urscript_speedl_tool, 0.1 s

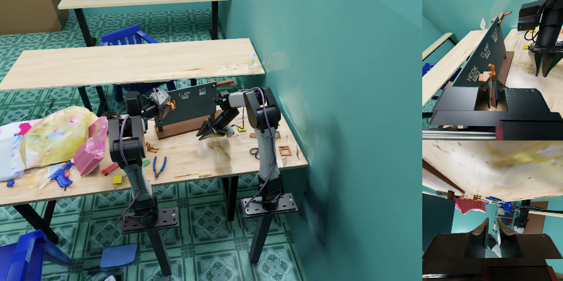R -47 882 878, -65 74 -18, 44 17 -88, 19. L -181 768 943, 71 12 70, 63 35 -70, 7. Camera 974, 0 72 70, 100 0 0

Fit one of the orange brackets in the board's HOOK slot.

speedl(in_tool([0.000, 0.000, 0.000, 0.00, 0.00, 0.00]), a=5) # right
rq_move(197) # right
speedl(in_tool([0.004, -0.019, 0.005, 0.00, 0.00, 0.00]), a=5) # left
rq_move(255) # left
